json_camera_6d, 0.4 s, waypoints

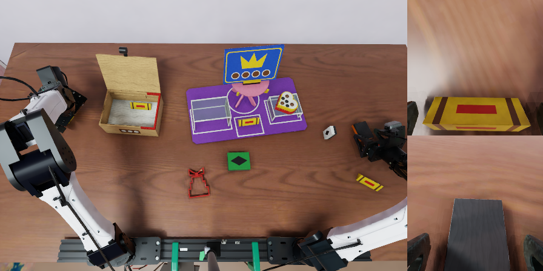R 561 -3 828, -23 -62 75, 97 -25 9, 74. L -482 -78 847, -46 10 88, 43 -84 32, 93. Camera 793, 1 -35 -94
{"right": {"position": [0.561, -0.003, 0.828], "rotation": [-0.128, -0.746, -0.654, 0.965, -0.246, 0.091], "gripper": 0.074}, "left": {"position": [-0.482, -0.078, 0.847], "rotation": [-0.777, -0.527, -0.344, 0.430, -0.843, 0.323], "gripper": 0.093}}

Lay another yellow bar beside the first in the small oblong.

{"right": {"position": [0.558, -0.015, 0.844], "rotation": [-0.107, -0.755, -0.646, 0.969, -0.226, 0.104], "gripper": 0.074}, "left": {"position": [-0.482, -0.078, 0.847], "rotation": [-0.776, -0.529, -0.343, 0.430, -0.842, 0.324], "gripper": 0.094}}
